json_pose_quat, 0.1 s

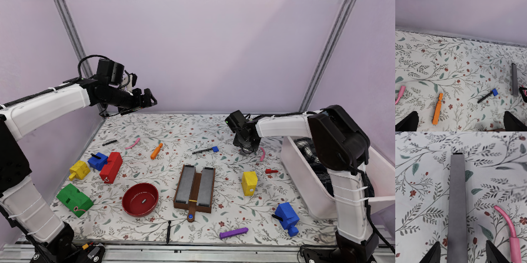R 447 -203 61, 61 -27 -74, -43 -90 -2, 52. L 449 228 260, 68 -39 -63, -15 -91 40, 95. Camera -172 9 649, 77 2 -64, 2 -100 -1
{"right": {"position": [0.447, -0.203, 0.061], "rotation": [0.071, 0.911, -0.207, 0.350], "gripper": 0.052}, "left": {"position": [0.449, 0.228, 0.260], "rotation": [0.217, 0.902, 0.006, 0.373], "gripper": 0.095}}

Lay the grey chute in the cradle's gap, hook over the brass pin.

{"right": {"position": [0.452, -0.207, 0.069], "rotation": [0.082, 0.904, -0.211, 0.364], "gripper": 0.051}, "left": {"position": [0.449, 0.227, 0.260]}}
